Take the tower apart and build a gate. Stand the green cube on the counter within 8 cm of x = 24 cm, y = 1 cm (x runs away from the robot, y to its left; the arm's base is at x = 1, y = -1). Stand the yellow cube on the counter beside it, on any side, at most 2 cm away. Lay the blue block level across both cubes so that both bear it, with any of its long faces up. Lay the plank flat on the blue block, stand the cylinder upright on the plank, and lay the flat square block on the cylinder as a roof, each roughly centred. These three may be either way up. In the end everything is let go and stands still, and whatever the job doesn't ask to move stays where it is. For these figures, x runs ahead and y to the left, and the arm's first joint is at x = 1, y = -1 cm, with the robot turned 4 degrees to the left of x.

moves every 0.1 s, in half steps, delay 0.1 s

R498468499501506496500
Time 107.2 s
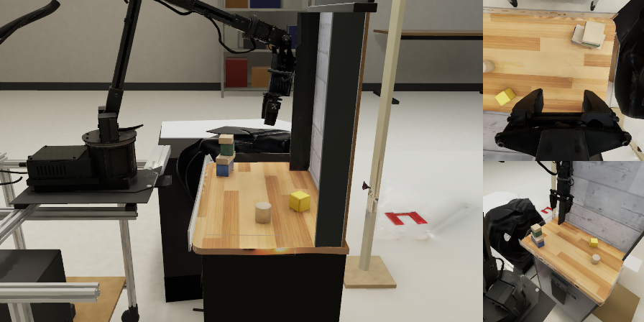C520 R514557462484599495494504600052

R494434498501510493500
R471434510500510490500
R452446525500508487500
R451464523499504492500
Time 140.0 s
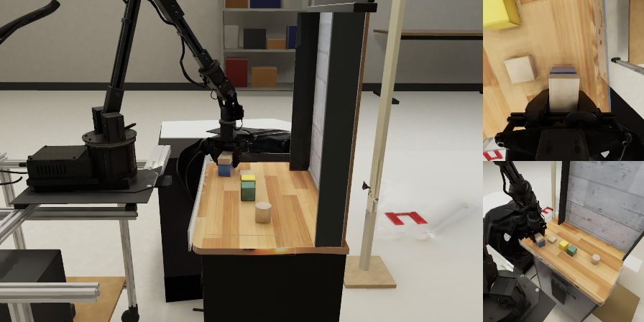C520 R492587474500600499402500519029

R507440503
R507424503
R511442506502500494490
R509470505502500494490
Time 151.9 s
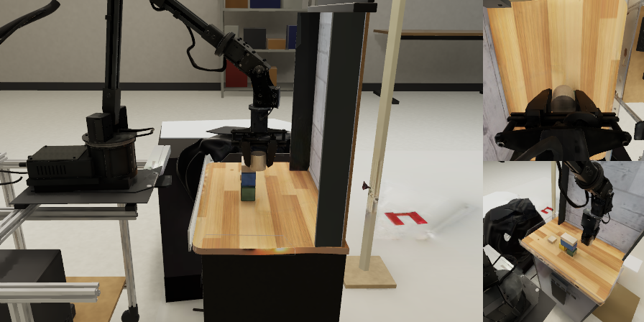C520 R508567426500600499400500502029

R483492566
R483498556
R486500543
R490510528
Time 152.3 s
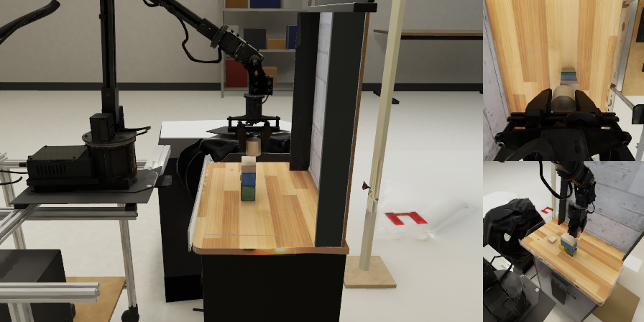C520 R506564437500600499400500501029

R491518521
R492522517
R493522515
R497522513
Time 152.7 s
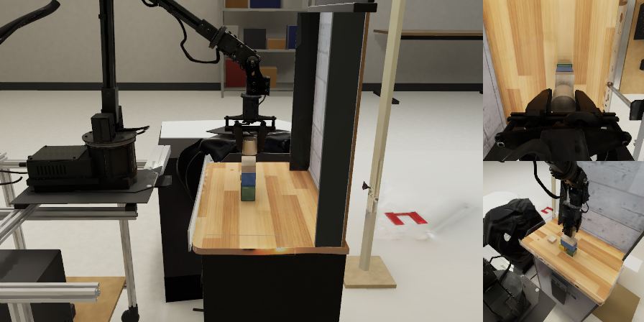C520 R504565440499600499400499500029

R496520512
R495522509
R496524505
R498522503
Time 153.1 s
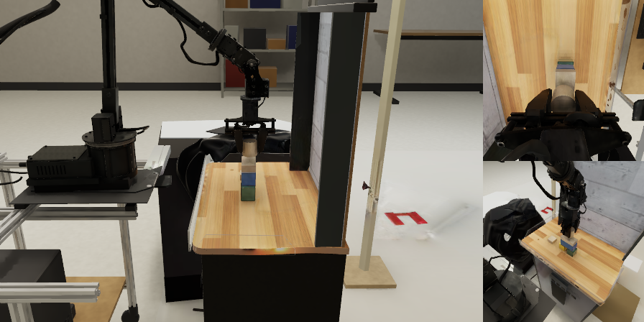C520 R504567442500600499400500500029

R495518503
R498512503
R498512503
R498512503
R495512503
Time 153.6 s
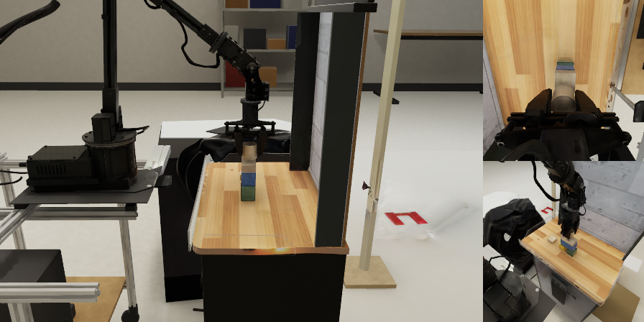C520 R504568442500600499400500500029

R495508503
hold
hold
hold
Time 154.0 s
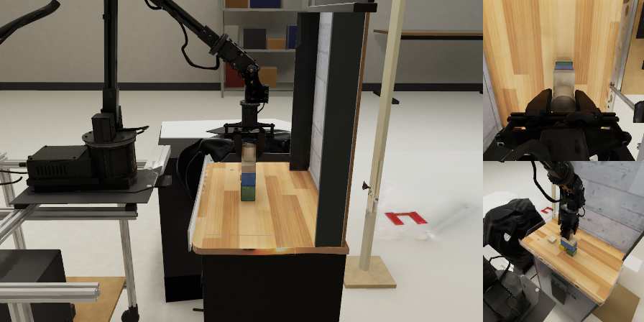C520 R504569442499600498400499500029

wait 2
R500500500500498500518
R500500500500498500518
R500500500500500500513
hold
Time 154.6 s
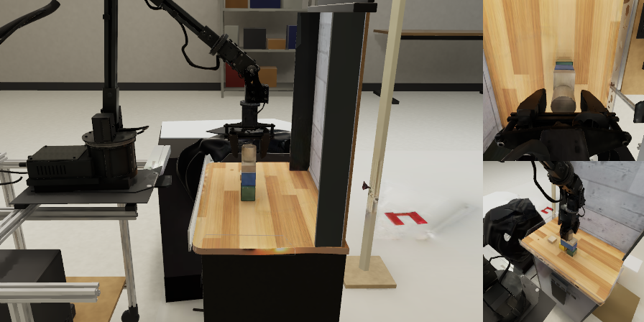C520 R504570442499600499400499500044

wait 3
R503466500500500497500
R508432499
R508452529
R512482558501500493500
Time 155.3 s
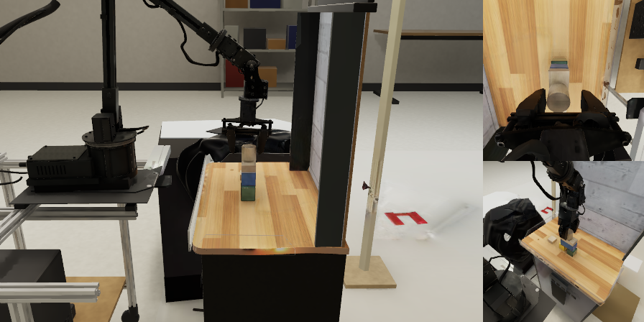C520 R503566443497600498400497500045

R503504561
R496520556
R495538555
R492544552499498502500
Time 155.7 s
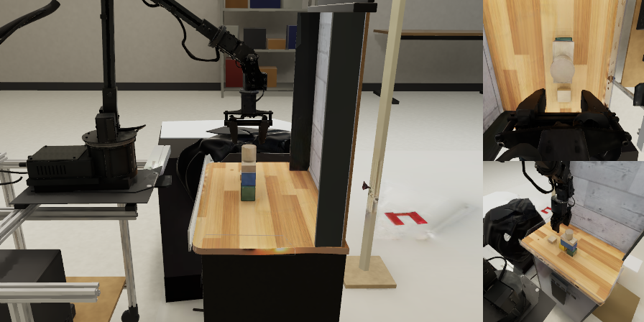C520 R504566453501600499400501501045

R492546542
R492546532
R495540522
R498532516
